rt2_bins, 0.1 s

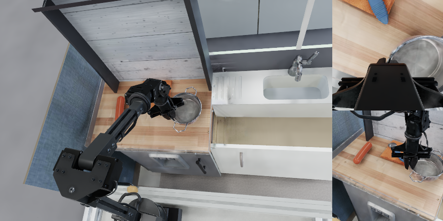R 280 -42 73, 0 1 -100, 40 -91 -1, 7. Camera -6 -250 733, 39 29 -87, 10 -96 -27

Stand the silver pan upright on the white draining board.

0 121 123 128 127 128 138 255
